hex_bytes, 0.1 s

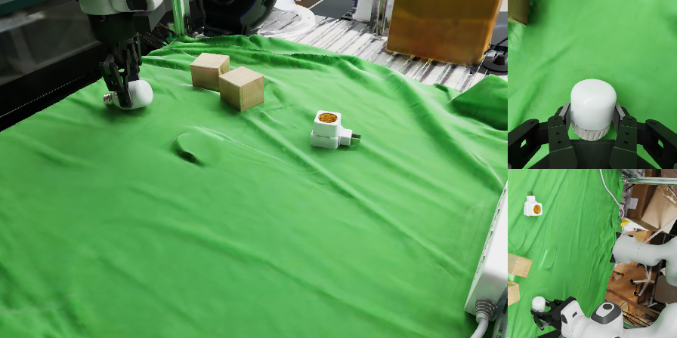R -240 376 709, 0 100 0, -10 0 -100, 47. Camera 418, -2 62 78, 100 3 0

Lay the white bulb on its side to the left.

800800800800800800EB7
